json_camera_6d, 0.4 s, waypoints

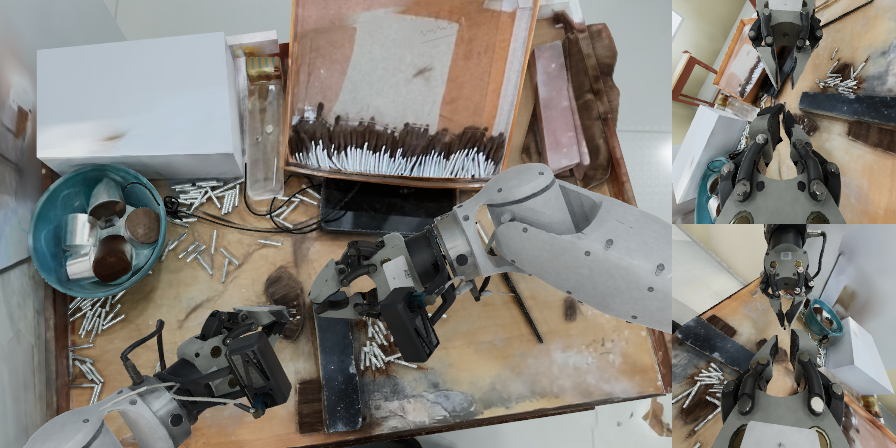R -19 85 722, -92 38 13, -40 -86 -30, 16. L -66 103 729, 66 -51 55, 41 86 30, 1. Camera 837, 0 -24 -97
{"right": {"position": [-0.019, 0.085, 0.722], "rotation": [0.006, 0.325, -0.946, -0.403, -0.865, -0.299], "gripper": 0.016}, "left": {"position": [-0.066, 0.103, 0.729], "rotation": [0.628, -0.028, -0.778, 0.409, 0.862, 0.300], "gripper": 0.001}}

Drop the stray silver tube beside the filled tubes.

{"right": {"position": [-0.028, 0.089, 0.723], "rotation": [0.005, 0.324, -0.946, -0.402, -0.865, -0.299], "gripper": 0.016}, "left": {"position": [-0.064, 0.105, 0.728], "rotation": [0.626, -0.025, -0.779, 0.408, 0.863, 0.299], "gripper": 0.000}}
